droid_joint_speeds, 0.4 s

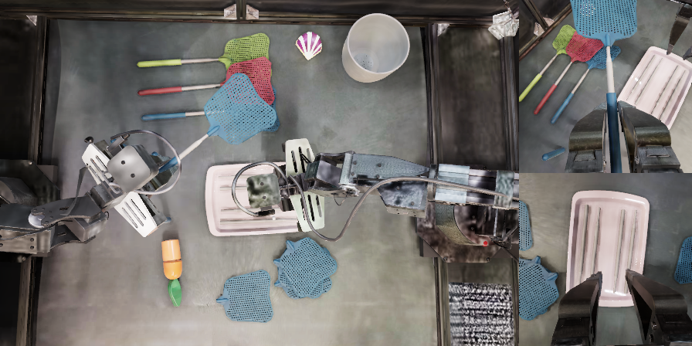R joints -9 -1 29 11 40 -25, 39 -71 116, -6 39 -92, 98 17 0, 25. L joints -7 -20 40 49 44 -74, 74 116 201, 45 -57 -69, -79 -62 0, 11. Camera 0 -9 854, 10 -4 -99, 1 -100 4

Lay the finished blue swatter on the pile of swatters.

[0.02, 0.12, 0.04, -0.14, -0.13, 0.33, 0.61, 0.66, -0.02, 0.09, -0.57, -0.60, 1.10, 1.00]
